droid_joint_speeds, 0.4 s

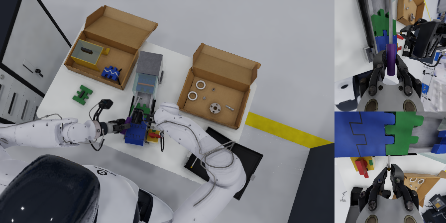R joints 3 -65 -30 -92 -25 -24 39, 425 -47 109, 12 27 -96, 97 18 18, 8. L joints 63 -30 -27 -131 -29 38 -1, 339 62 152, 50 -59 -63, 5 -71 70, 24. Camera 174 -186 1321, 24 9 -97, 36 -93 1

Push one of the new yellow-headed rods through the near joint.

[-0.01, -0.08, 0.02, 0.03, 0.04, 0.03, 0.04, 1.00, 0.00, 0.00, 0.00, 0.00, 0.00, 0.00, 0.00, 0.94]
